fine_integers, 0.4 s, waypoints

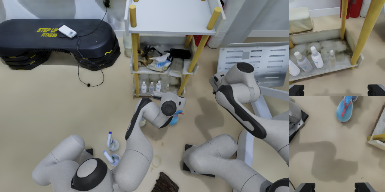R 311 -478 334, 0 -1 -100, 94 34 0, 46. L 349 -201 292, 62 -19 -77, -29 -96 0, 75. Camera -85 -22 1148, 45 -3 -89, -4 -100 1
31132,-47848,33401,17994,25699,-73,4555,34938,-20097,29175,28290,-4244,10312,7530

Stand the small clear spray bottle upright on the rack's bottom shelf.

31121,-47835,33449,17981,25715,-58,4537,34930,-20013,29049,28268,-4215,10300,7800
